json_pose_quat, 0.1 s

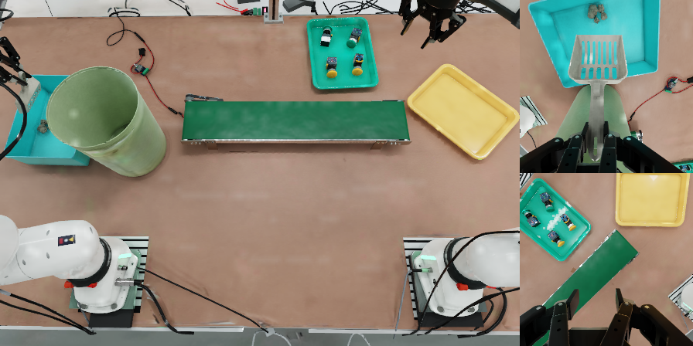R 494 -328 433, 0 0 -100, -71 -70 0, 55. L 464 691 330, -10 -37 -92, 97 -22 -1, 23. Camera -47 29 1034, 32 2 -95, 0 -100 -2
{"right": {"position": [0.494, -0.328, 0.433], "rotation": [0.002, 0.922, -0.386, 0.000], "gripper": 0.055}, "left": {"position": [0.464, 0.691, 0.330], "rotation": [0.116, 0.767, 0.612, -0.156], "gripper": 0.023}}

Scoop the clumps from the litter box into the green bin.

{"right": {"position": [0.494, -0.327, 0.433], "rotation": [0.002, 0.923, -0.385, 0.000]}, "left": {"position": [0.487, 0.698, 0.261], "rotation": [0.146, 0.702, 0.682, -0.146], "gripper": 0.000}}
